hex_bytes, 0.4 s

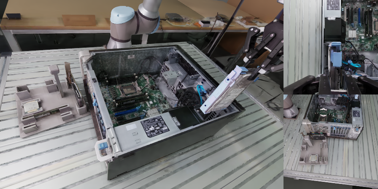R 308 179 293, -11 99 -5, -41 0 91, 24. Camera 491, 13 72 68, 98 -18 0

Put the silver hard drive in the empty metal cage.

8678088EF8017237FFFEF
